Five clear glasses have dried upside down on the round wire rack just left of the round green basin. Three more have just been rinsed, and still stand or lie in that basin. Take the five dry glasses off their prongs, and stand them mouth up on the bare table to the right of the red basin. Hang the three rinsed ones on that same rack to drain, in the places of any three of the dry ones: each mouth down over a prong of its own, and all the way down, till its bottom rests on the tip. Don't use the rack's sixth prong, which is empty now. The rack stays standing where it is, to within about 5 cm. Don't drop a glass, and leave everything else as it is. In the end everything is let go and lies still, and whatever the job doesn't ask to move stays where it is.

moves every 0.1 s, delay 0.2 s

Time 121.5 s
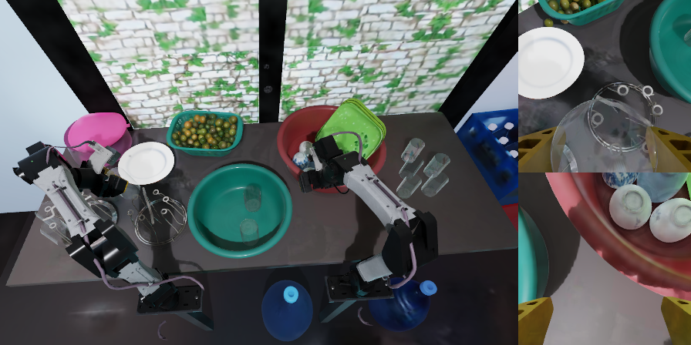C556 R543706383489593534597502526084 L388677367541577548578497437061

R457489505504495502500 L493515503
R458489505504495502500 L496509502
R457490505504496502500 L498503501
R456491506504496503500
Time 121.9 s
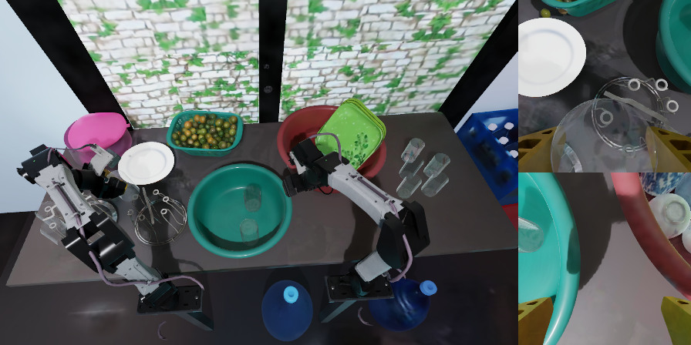C556 R529707381486593533593501537084 L384683369542578545577496436061

R457492506504496503500 L499496500
R457493505504496503500 L499495501503502501490
R456494505504496503500 L499495501503502501490
R456494506504496503500 L499495501
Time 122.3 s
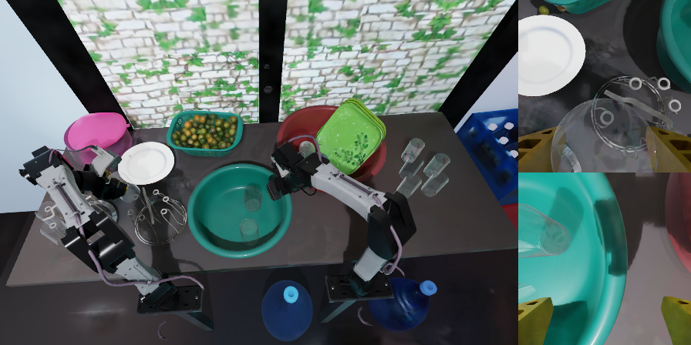C556 R515709380484593532589500545084 L384685369543578545576495436061

R460496506504497503500 L499495501
R464497506504498503500 L499495501
R469496506503499503500 L500495501
R474495507503500503500 L501495502
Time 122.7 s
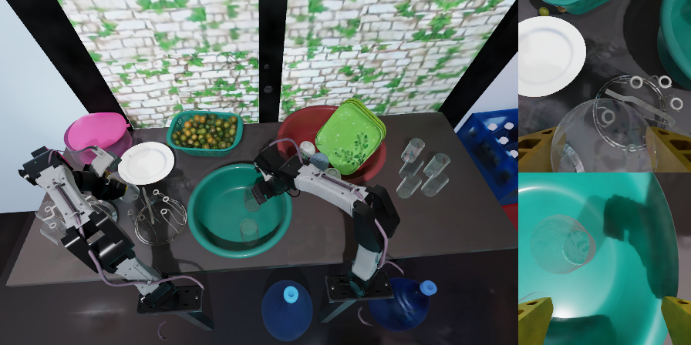C556 R502713380482593532585499552084 L384685369543579545576496435061

R477493507503500503500 L501495502
R482490507503501503500 L500496501
R484490507503501504500 L500497501
R485490507503502504500
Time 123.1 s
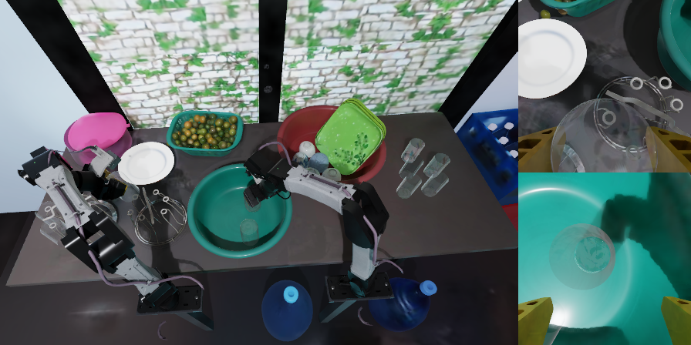C556 R496716379481593531583498555084 L384684369543578546575497434061

R485491507503501504500
R484492506503501503500
R484491507503501503500
R484491507503501503500
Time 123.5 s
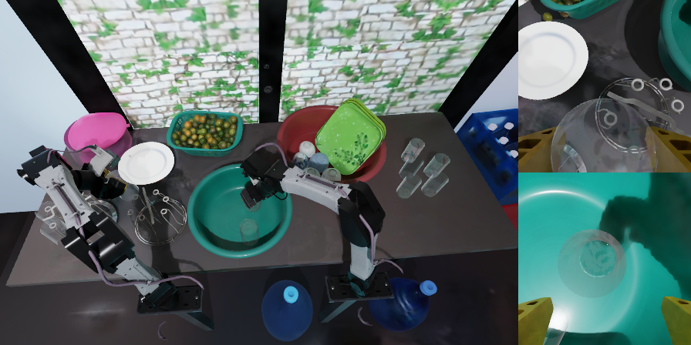C556 R493717379481593531583498556084 L384683369542578547575498434061

R487489507503502504500
R490488507502502504500
R491487507502502504500
R492487507502502504500
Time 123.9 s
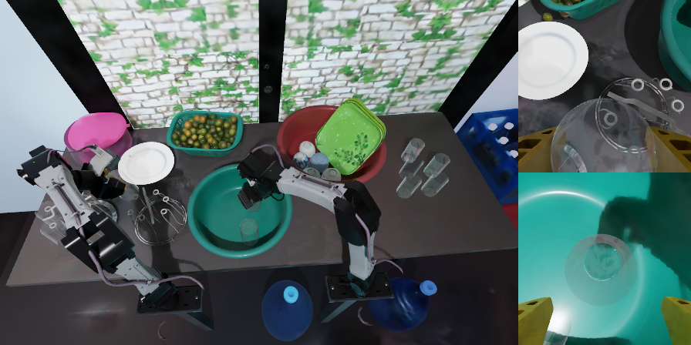C556 R491718379481593531582497557084 L383683369542578547575498434061

R492488506502502503500
R492488506502502503500
R494490505502502503500
R498495502
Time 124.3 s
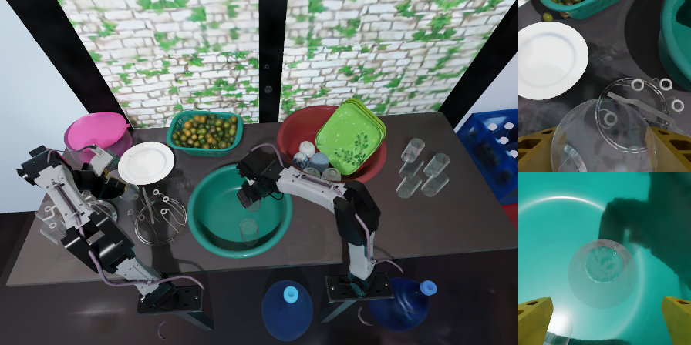C556 R490717380479592532582498557084 L383683369542578547575498434061

hold
hold
L500503499499499501490
L499506499
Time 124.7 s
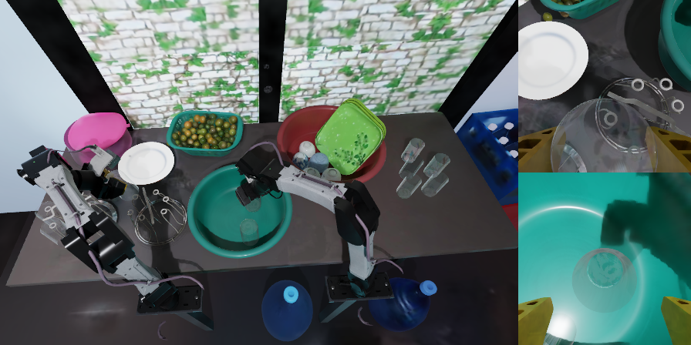C556 R489715381479592534583499556084 L383683369543578547575498434061

L500509497497498501490
L500512496496498501490
L500515495495498501490
L501516494495498501490
L502513495496498501490
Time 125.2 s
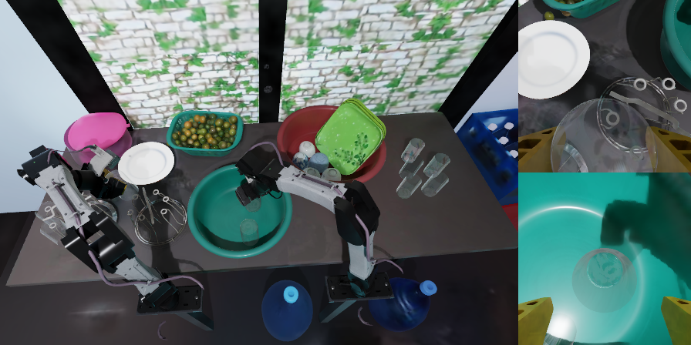C556 R489715381479592534583499556084 L383684369542578547576498435061

L502509494497498501490
L502506495
L503505495
L504504495
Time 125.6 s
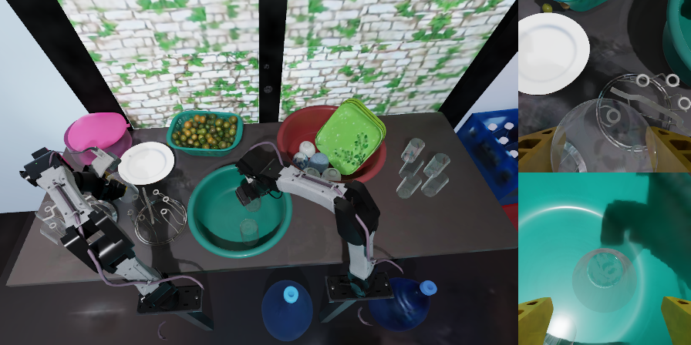C556 R489715381479592534583499556084 L382687369541579545577497436061

L504504494
L503502495
L502499497
hold
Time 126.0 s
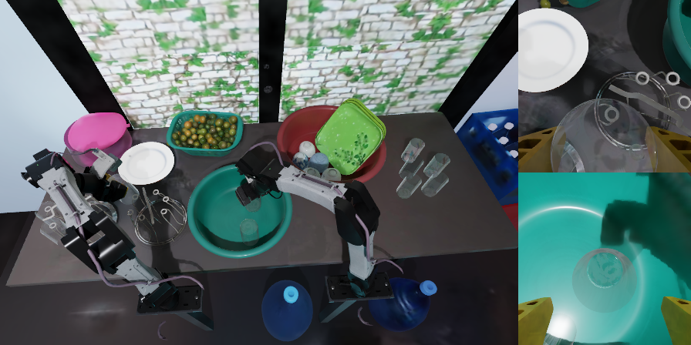C556 R489715381479592534583499556084 L382688368541580545577496437061

hold
hold
hold
hold
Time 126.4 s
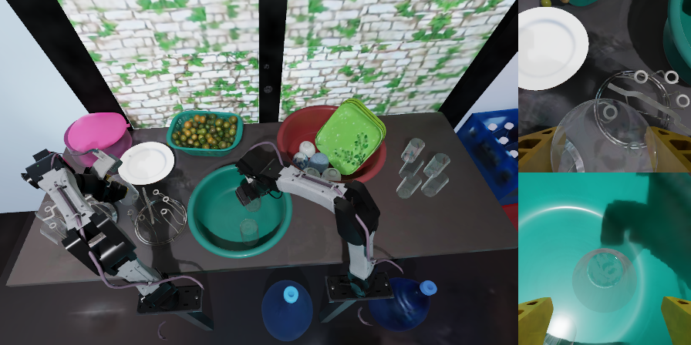C556 R489715381479592534583499556084 L383688368540580545578497437061

hold
R500503500 L500503501
R500505500499500499500 L501505501
R501509500 L501506501499501500490
R502512499 L501505501
R502515499498500498500 L501505501
R503519499498500497500 L500506501499500501490
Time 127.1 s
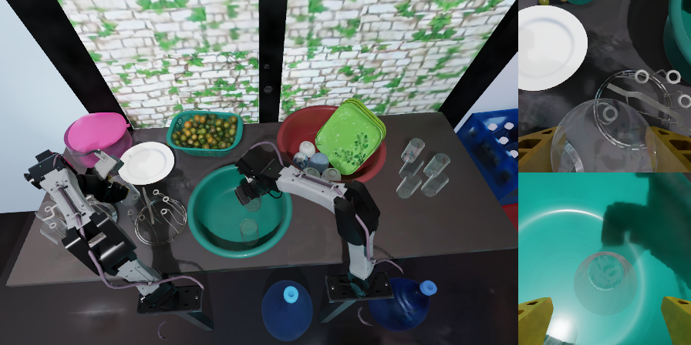C556 R488715381478591535583499556084 L383689368540580544577497436061

R505521498497500496500 L501505501
R506525498496500495500 L501505501
R506528498496500495500 L501506500499500501490
R506530499496500495500 L500508500
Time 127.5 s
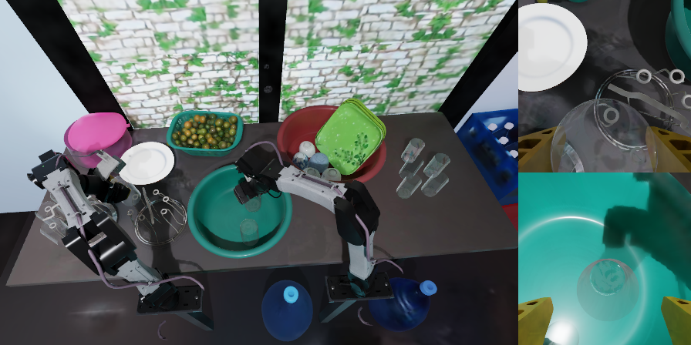C556 R487714382476590536583500556084 L383691369539581544577497436061

R507530498496500495500 L500508500
R509531498495500494500 L500507500
R509531498495500494500 L501507500499500501490
R508530499496500495500 L501507500
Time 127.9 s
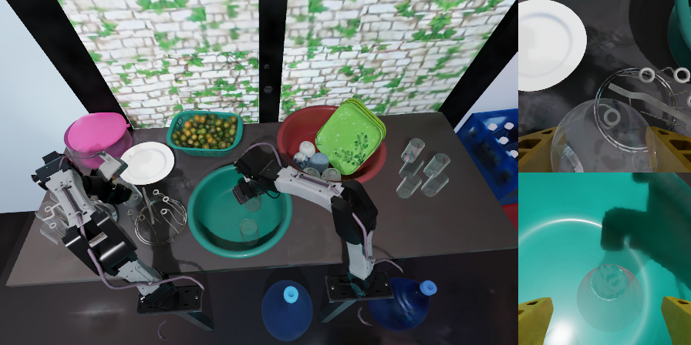C556 R486716383475590536583500556084 L383694369539581543577497436061

R508530499496500495500 L501507500
R509530499496500495500 L501508500498499501490
R509530498495500495500 L501506500
R509530498495500494500 L501506500
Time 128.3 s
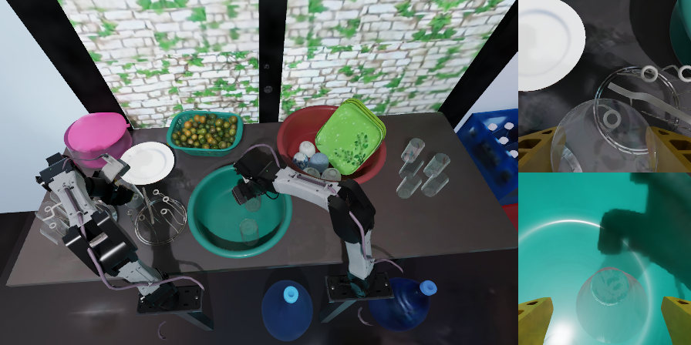C556 R485718384475590537583501556084 L384697370538582542577498436061

R508530498496500495500 L500507500
R507530499496500495500 L500508500
R508529498496500495500 L500508500
R509529498496500495500 L500507500
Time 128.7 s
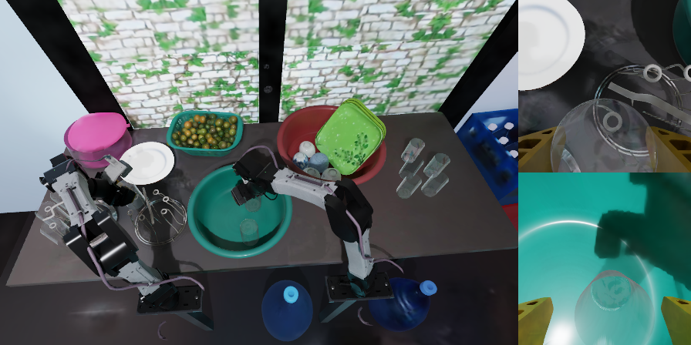C556 R484721385475589537583501556084 L384699370538583542577497436061

R508529498496500495500 L500506500499500501490
R509530497496500494500 L501507500
R509532497495499494500 L500508500
R509532498496500495500 L500508500
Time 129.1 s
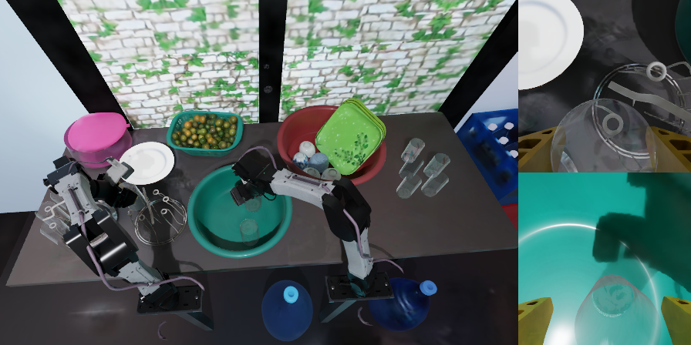C556 R483723386474589537583501556084 L384702370537583541577497436061

R509530498496500495500 L500507500
R510528496495499494500 L500506500
R511526495495499494500 L501507500499500501490
R511523495496500495500 L500508500
